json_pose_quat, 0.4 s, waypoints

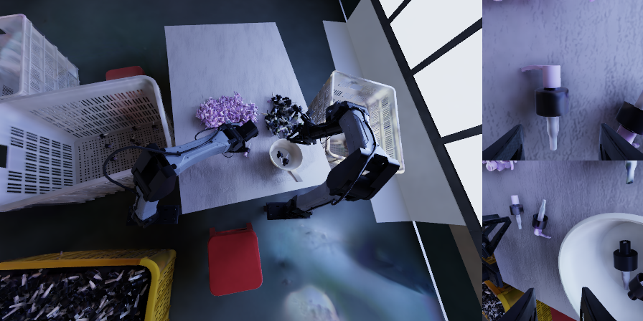R 309 -302 156, 5 67 -74, -3 -74 -67, 31. L 309 -47 67, 31 -5 -95, 2 -100 6, 51. Camera 31 -11 745, 29 -10 -95, -3 -100 9
{"right": {"position": [0.309, -0.302, 0.156], "rotation": [0.358, -0.933, 0.024, -0.018], "gripper": 0.031}, "left": {"position": [0.309, -0.047, 0.067], "rotation": [0.027, 0.987, 0.016, 0.157], "gripper": 0.051}}

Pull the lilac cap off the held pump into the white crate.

{"right": {"position": [0.309, -0.297, 0.166], "rotation": [0.359, -0.933, 0.013, -0.035], "gripper": 0.032}, "left": {"position": [0.307, -0.046, 0.067], "rotation": [0.026, 0.988, 0.005, 0.153]}}
